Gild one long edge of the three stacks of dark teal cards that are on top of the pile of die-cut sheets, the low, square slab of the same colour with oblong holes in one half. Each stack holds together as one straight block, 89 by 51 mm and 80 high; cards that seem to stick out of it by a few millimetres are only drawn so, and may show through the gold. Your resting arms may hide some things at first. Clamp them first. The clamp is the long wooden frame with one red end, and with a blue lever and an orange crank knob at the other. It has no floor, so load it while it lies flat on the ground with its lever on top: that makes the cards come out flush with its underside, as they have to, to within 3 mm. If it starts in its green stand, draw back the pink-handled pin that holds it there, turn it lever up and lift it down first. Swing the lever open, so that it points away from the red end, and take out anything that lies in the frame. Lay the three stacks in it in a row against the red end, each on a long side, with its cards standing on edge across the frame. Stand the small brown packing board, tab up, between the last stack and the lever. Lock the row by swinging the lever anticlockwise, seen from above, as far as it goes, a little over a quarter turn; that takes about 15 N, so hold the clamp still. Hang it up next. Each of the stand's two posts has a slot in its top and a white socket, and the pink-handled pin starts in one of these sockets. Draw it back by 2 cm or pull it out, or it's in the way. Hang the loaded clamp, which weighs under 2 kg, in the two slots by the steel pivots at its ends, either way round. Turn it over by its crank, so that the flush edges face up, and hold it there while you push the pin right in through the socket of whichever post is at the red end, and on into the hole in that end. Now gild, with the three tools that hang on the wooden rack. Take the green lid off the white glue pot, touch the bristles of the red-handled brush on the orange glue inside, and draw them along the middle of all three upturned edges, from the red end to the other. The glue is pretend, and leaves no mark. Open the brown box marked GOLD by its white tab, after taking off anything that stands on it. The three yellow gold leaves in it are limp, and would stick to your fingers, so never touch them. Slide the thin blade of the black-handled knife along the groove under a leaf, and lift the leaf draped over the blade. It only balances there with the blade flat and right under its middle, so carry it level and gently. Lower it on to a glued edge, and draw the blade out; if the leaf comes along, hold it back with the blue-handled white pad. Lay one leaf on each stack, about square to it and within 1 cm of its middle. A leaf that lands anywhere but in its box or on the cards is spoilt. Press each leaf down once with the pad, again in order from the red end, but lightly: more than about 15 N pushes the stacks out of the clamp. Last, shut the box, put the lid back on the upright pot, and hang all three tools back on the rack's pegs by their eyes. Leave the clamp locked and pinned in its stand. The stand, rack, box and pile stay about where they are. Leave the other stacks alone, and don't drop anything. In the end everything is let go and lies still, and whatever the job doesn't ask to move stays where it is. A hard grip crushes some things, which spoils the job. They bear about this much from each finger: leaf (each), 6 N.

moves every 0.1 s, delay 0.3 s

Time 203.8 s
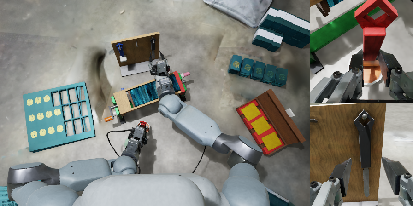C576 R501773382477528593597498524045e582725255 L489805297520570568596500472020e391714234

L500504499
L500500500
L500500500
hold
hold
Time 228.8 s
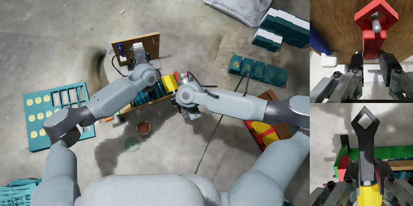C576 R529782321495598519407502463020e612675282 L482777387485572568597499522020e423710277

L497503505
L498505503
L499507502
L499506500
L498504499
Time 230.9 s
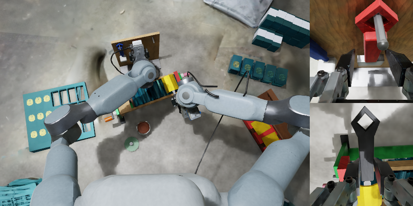C576 R529782321495598519407502463020e612675282 L480780390485572568597499522043e424708280

hold
hold
hold
hold
hold
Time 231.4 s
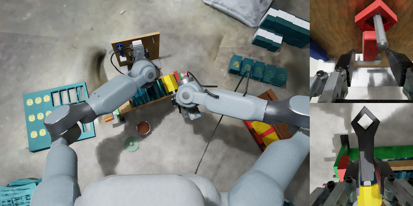C576 R529782321495598519407502463020e612675282 L481780390485572568597499522044e424708280

R500506500
R500512500
R501512499 L501490490
R501508499498500499490e495494508 L501479479
R500504500e494490510 L505481483
R502502503498500499490 L496488486
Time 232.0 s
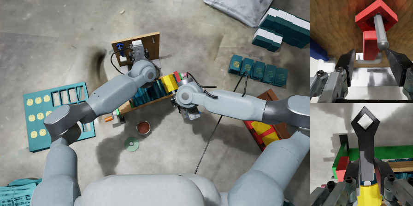C576 R528785321495598519407502463020e611675282 L480779389485572567597499523044e423708279

R502503502496500498490 L482492485501500500500
R503501499497500498490 L472497487
R504499496e499490505 L474500490502501500500
R508499485e505487500 L471502491
R510499478 L470503490
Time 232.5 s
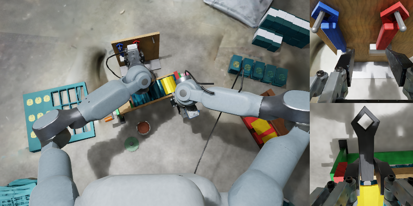C576 R528787320496599514407502462020e609673285 L474773381484572568597500523044e414708275

R511499474498500500490 L484502495
R510499474 L497500499
R511500473 L504499500
R511501471 L503500500
R510500472498500499490e508494494 L503500500
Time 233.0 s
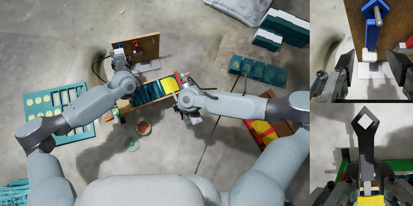C576 R532786312497599513407502463020e612670284 L462773378484571569597500522044e403706269

R508500476e506494496 L503500500
R506499485
R506499488
R505499488
R505500488
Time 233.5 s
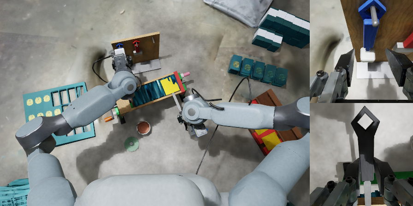C576 R536785300498599511407502463020e617668280 L462773378485571569598499522044e403706269

R504500490
R504500492
R504500492
R504500491
R503500492
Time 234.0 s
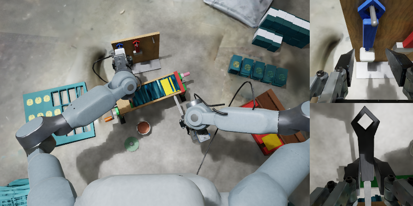C576 R538785295498599511407502463020e619667277 L463773378485571569598499522044e403706269

R502501495
R501501498
hold
hold
hold
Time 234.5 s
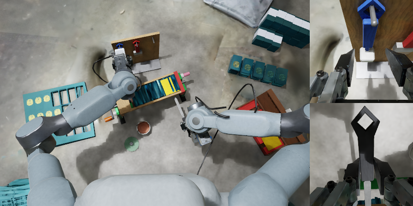C576 R539784293498599511407502463020e621667275 L463773378485571569598499522044e403706269

R509509492503507500490
R518518486507514500490
R522523476507516500490
R520522475507515501490
R520522476506515501490
R522522476505516500490
R523522478505516500490
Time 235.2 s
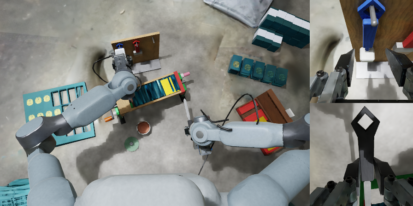C576 R545791289501597523402505482020e624671269 L463773378485571569598499522044e403706269

R524522478505516500490
R526521479503516500490
R527520480501516501490
R528518483500516501490
R529516485499516501490
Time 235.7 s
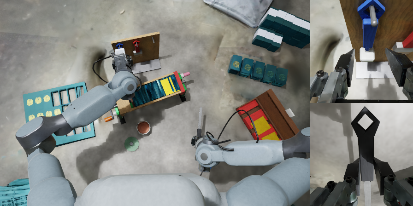C576 R556801280508594533401504512019e626677260 L463773378485571569598499522044e403706269

R529514487497516501490
R532512488495516502490e512494476
R531510490496516502490e513491474
R533509489496517502490
R530508488496516502490
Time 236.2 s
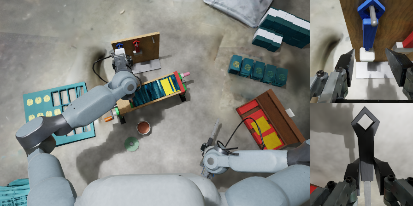C576 R569809271514595526408502540019e630677252 L463773378485571569598499522044e403706269

R533507488497516501490
R531506487498517501490
R532505485499517501490
R519503492500510500490
R518502492500508500490 L498507506501500501500
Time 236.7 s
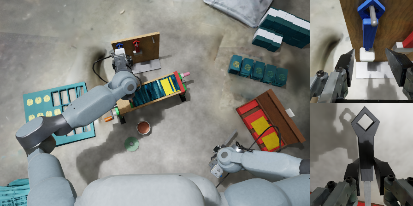C576 R584813263516598515424502566019e635672242 L463773378485571569598499522044e403706269

R516502491500510501490 L496512511
R522503489499511500490 L495513511
R511502495500506500490 L495506508
R510501497500504500490 L497504507
R509501495500505500490e502498491 L497505507
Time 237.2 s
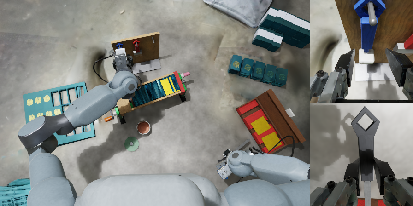C576 R594815257517598510440502580019e637667237 L463776380485570570598500522044e405707270

R511501495500506499490e502498491 L497505506
R508501496500505500490 L497504506
R507501497501504500490 L498504505
R508501497501504500490 L497503505500499501500
R507501496500504500490 L497503505
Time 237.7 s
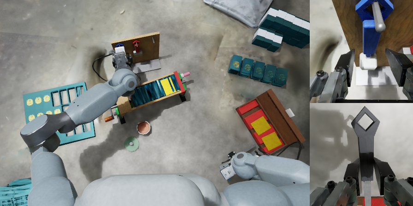C576 R598815254518598508448503585019e637666234 L461779383485570570598500522044e406707271

R507501498500503500490 L498503505
R504501500 L498501503500500500460
R502500500 L499500501500500500460
L499499501500500500467
L499499501500500500481
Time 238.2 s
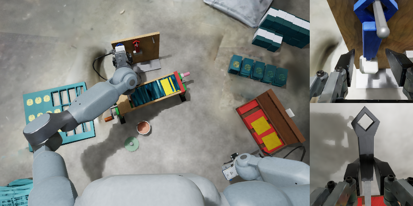C576 R601815253518598507454502589019e638665233 L461781385484570569597500523038e408707272

L499499501500500500481
L499499501500500500481
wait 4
L499497499
L500495497
L503495492
L506495487
L508494478
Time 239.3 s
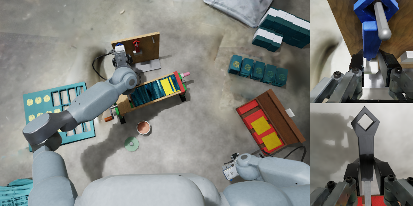C576 R602815253518598507454502589020e638665233 L460781385484570569597501522020e407707272

L509492471
L512492468
L513492468
L506485470500502499490
L498479472500503499490e480498480
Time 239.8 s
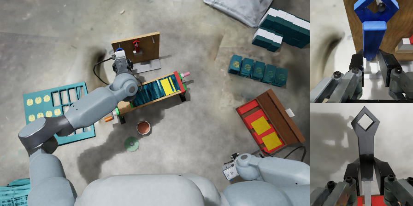C576 R602815253518598507454502589020e638665233 L462777376483570569597501523020e404707268

R502508501 L492478472500503499490e477495478
R504516502 L494479471500504499490
R509517504 L493482469500504499490
R514514506 L493483468501504499490
R520508510 L492486466500504499490
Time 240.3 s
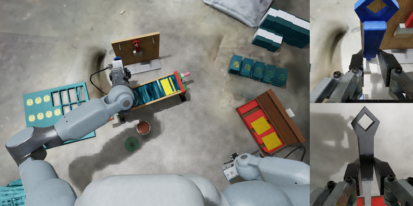C576 R602817253518598507454502589020e638665233 L460769362486570570598501520020e394706259

R524503513 L492488466500504500490
R528500516 L492491465500504499490
R528500517 L493493464500505499490
R528500517 L491496463499505500490e480483470
R528499517 L492497463499504499490e481482470
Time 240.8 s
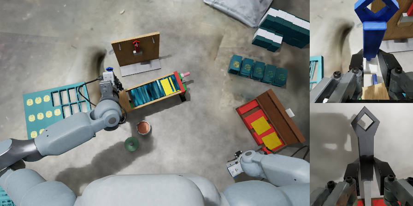C576 R609822256517598507453502588020e637667234 L454762347490570571599500513020e381698249

R518499512 L496499477
R516500510 L497500481500502500490
R515500510 L495501480500503500490
R518499512 L494504476499503500490
R512499508 L498502486
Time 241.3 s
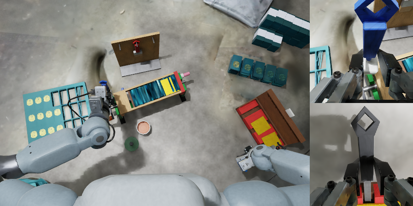C576 R620822261518598507454502589020e638664233 L448760332495570571600500507020e372690237

R509500506 L500504488
R509500506 L499504489500501499490
R510499507 L498505487
R508499507 L498504489500502500490
R507500506 L499503491
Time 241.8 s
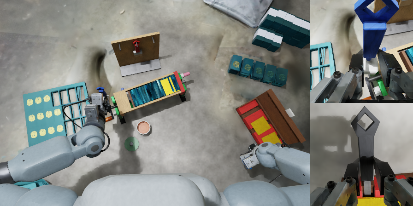C576 R625822264517598507453502588020e638663233 L446761325497570572600500504020e368685233

R507500506 L499504491
R507500505 L500503492
R506500506 L500503491499501499490
R504499504 L500502494
R503499504 L501501497
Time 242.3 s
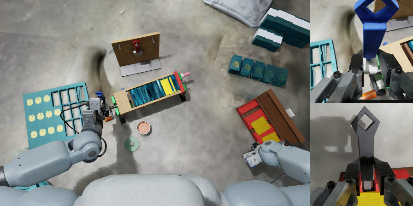C576 R629822266518598507454502589020e638663233 L444762321498569572600501502020e367681230

R501500502 L502501498
R501500502 L502500498
R501500502 L502500498
R501500502 L502501498
R501500502 L501501499
hold
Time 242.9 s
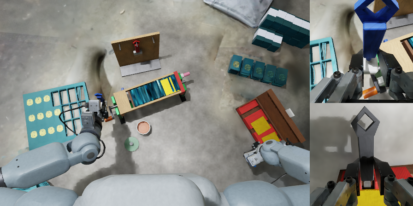C576 R630822266518598507454502589020e638663233 L444763320499570572600500501020e366680229

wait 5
R500499500
R500498500500501500490
R500497500
R500496500
R499493501
R499491501
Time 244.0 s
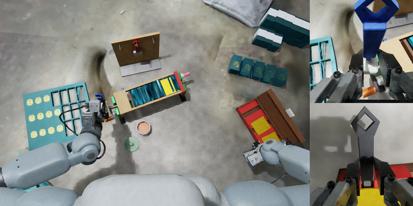C576 R630822267518598507454502589020e638663233 L444763319499570571600500501020e366680229

R498482502
R498474503
R491472509500498500490
R484473515500495500490
R477477522501494501490
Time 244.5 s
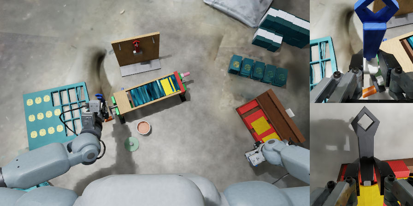C576 R630816267518598507455502589020e639659231 L444763319499570571600500501020e366680229

R476480524501493501490
R475482525501493501490
R476481525501493501490
R476481526500492501490
R475482526500492501490
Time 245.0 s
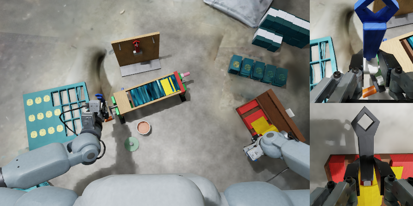C576 R623805275518598508447503585020e640654229 L444763319499570571600500501020e366680229

R474483526501492501490
R473483524501492501490
R472484522501491500490
R470484522501491500490
R468486521500490501490
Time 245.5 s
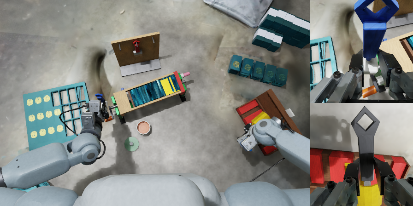C576 R612796287517598510436503577020e639655231 L444763319499570571600500501020e366680229

R469486521501489501490
R469487520501490501490
R468487517500490501490
R467488518501489500490
R467488518501488500490
